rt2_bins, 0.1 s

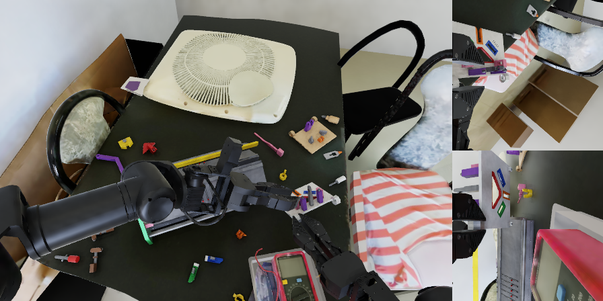R 335 -130 133, 91 27 -31, -29 96 -1, 12. L 384 -112 175, -4 -91 -41, -84 -19 50, 30. Camera 142 78 750, 57 -8 -82, -13 -99 0

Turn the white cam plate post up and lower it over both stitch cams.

0 128 128 128 128 128 128 255 128 127 126 127 130 133 183
